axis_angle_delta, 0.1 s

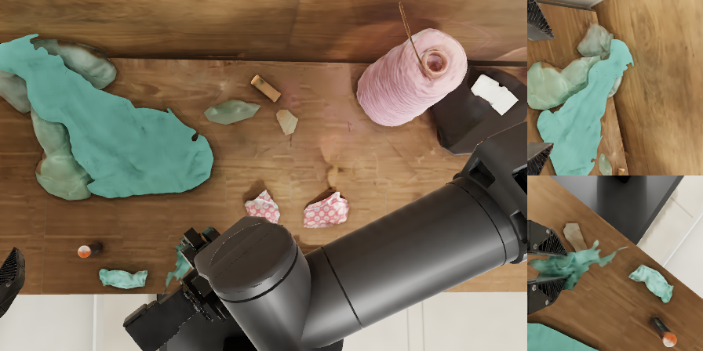R 225 87 74, -3 29 -96, 81 57 15, 25. L 270 341 208, 79 -20 -58, -26 -96 -4, 108. Camera 306 -3 708, 7 -4 -100, -1 -100 4

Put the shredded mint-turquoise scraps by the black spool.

right position: 0.7 6.2 -0.8; rotation: 0.88 0.12 -0.45 8.9; gripper: 0.0
